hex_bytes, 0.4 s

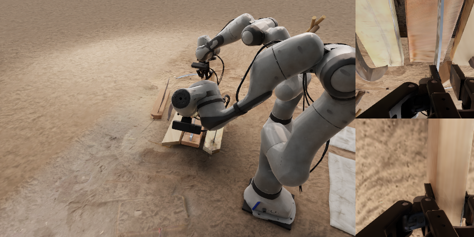R 208 884 1455, 10 99 -7, -82 13 56, 26. L 77 681 807, 20 74 64, -95 0 31, 18. Camera 943, -1 66 75, 100 1 0

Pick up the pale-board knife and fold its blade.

7FA7DB6AE800800800FE8800800800800800800CBC
